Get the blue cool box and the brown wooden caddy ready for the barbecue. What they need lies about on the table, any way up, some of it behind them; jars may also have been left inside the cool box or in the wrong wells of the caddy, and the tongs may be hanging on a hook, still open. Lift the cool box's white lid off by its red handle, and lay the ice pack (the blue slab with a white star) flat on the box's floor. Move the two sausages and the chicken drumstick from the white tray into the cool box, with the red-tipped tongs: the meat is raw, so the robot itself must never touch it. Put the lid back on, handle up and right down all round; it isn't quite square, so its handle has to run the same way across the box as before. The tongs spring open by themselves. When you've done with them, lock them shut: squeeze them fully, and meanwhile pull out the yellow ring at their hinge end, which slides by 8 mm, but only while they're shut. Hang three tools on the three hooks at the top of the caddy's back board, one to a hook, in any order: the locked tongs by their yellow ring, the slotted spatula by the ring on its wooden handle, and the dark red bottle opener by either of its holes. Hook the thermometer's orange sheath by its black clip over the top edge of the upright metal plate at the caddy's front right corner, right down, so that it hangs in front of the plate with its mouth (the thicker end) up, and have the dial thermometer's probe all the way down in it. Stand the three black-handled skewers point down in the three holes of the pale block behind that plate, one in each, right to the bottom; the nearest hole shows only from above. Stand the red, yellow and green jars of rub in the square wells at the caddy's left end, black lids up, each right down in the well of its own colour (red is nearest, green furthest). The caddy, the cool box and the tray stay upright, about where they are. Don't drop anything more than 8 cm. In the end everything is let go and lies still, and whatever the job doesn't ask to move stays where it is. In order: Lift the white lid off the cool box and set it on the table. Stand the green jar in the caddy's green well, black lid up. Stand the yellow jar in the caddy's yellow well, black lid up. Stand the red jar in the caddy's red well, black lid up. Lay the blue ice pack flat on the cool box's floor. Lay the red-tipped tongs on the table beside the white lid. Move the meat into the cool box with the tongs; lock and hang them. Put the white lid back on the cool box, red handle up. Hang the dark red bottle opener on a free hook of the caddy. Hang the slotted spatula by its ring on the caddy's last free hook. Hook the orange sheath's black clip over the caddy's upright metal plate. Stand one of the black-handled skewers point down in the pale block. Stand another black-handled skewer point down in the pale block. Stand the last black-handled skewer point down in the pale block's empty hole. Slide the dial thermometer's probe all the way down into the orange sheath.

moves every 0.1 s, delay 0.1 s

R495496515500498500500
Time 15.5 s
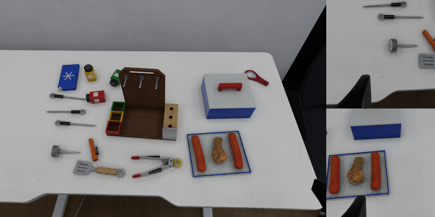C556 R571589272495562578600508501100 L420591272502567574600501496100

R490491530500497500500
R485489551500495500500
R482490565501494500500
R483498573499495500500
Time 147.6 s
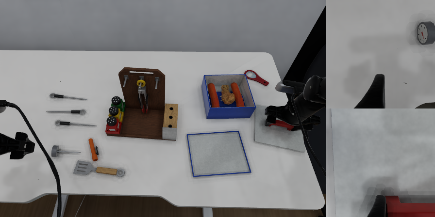C556 R593657337504598517597500476072 L412624304502594534600499496080

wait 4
R501489499
R502478499
R499458501498498500490
R496440507498496499490
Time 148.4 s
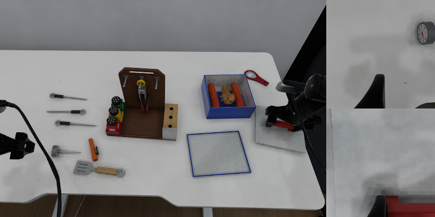C556 R593654336504599514597500476072 L411624304502594534600499496080

R481439520497492498490
R468446530495488497490
R452462536496487497490
R443474538499489498490
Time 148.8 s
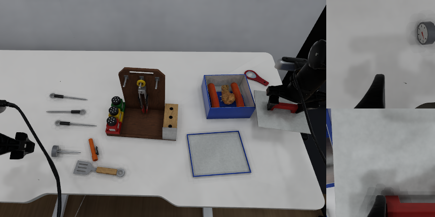C556 R586637343504599509599497485072 L411624304502594534600499496080

R438486535500490498490
R436491533501491499490
R441497528502492499490
R447503525503493500490
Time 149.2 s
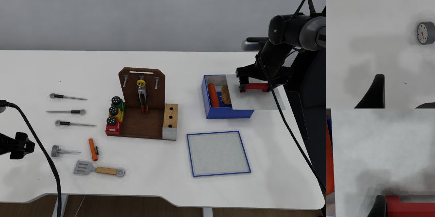C556 R566632356505599510600496498072 L411624304502594534600499496080

R465512518503496500490
R480518513
R494512508
R499504508
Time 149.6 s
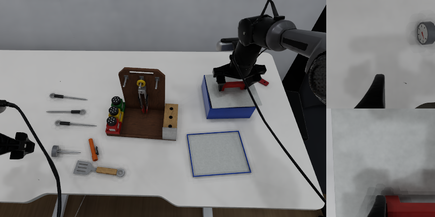C556 R554638360505599509600495504072 L411624304502594534600499496080

R499496509504500500490
R499494509504500500490
R499495508504500500490
R500496507503500501490
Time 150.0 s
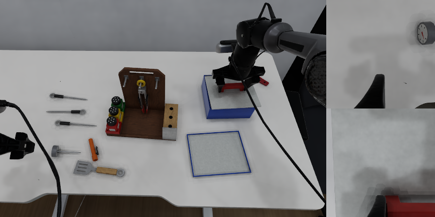C556 R554639361505599509600494503072 L411624304502594534600499496080

R500496506
R499497504
R499498503
hold
